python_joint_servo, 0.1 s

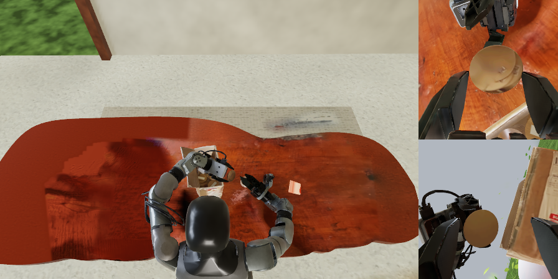R joints -39 -35 3 47 84 55 69, 334 -132 161, 57 75 32, 26 20 -94, 62. L joints -105 34 -100 40 -59 -23 -58, 331 -65 191, -10 -79 -61, -81 42 -41, 49. Camera -127 -7 1117, 57 2 -82, 2 -100 -2
right.servo_j([-0.689, -0.606, 0.049, 0.814, 1.464, 0.966, 1.199])
right.gripper.move(0.062)
left.servo_j([-1.837, 0.593, -1.741, 0.706, -1.034, -0.396, -1.018])
left.gripper.move(0.049)

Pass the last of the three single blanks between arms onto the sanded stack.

right.servo_j([-0.698, -0.564, 0.058, 0.871, 1.467, 0.980, 1.308])
right.gripper.move(0.063)
left.servo_j([-1.800, 0.583, -1.709, 0.710, -1.066, -0.423, -0.970])
left.gripper.move(0.044)
